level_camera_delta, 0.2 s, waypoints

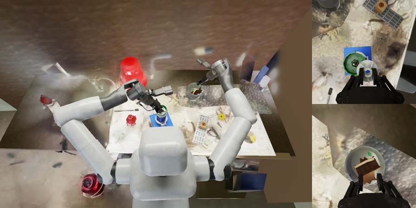R 312 954 755, -20 93 31, 85 0 53, 29. L 27 872 494, 49 86 12, 26 -1 -97, 19. Camera 1135, -1 86 52, 100 1 0

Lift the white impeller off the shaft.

R500500500500500500501 L497513470501507500481
